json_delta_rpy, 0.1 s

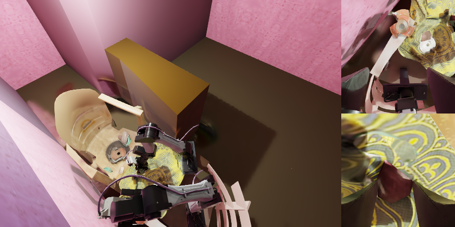R 345 -138 53, 55 38 -74, 39 -90 -17, 51. L 272 187 545, 49 -2 -87, 0 -100 2, 87. Camera 136 265 1327, -3 -58 -82, -100 5 0

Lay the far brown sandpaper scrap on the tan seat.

{"right": {"position": {"x": 6.9, "y": -1.8, "z": 9.5}, "rotation": {"roll": 0.3, "pitch": 1.0, "yaw": -2.2}, "grip": 0.36}}
